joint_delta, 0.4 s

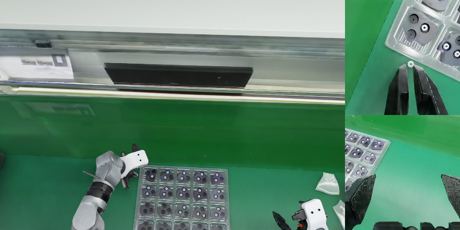R joints -3 -44 -48 -38 -3 81 84, 229 -273 156, 72 35 -60, 38 -92 -8, 82. L joints -71 53 -63 36 -22 31 -65, 352 179 34, 13 -33 -94, -91 -42 2, 6. Camera 28 36 1013, 50 3 -87, 4 -100 -1

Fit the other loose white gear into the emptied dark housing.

L475429501523498539532496
